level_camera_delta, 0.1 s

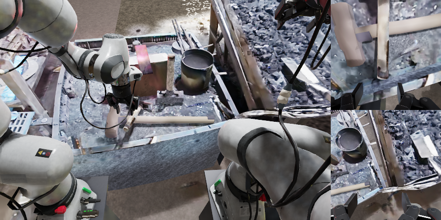R 377 295 551, 9 91 41, 98 -1 -21, 77. L -182 695 550, -3 99 -14, 99 1 -16, 61. Camera 904, 0 78 63, 100 0 0

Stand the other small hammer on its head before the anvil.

R501499504500500500499 L500500500500500500501
